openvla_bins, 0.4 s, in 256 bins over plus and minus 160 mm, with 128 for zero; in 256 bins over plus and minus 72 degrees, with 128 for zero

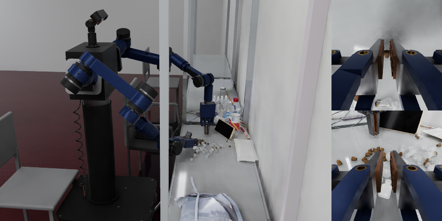R 169 165 1927, 56 3 83, 81 20 -56, 9. L 240 123 2085, 0 92 40, 99 -6 13, 7. Camera 858, 0 -94 -34

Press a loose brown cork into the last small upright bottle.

105 116 113 128 128 128 12 123 127 77 122 188 135 9
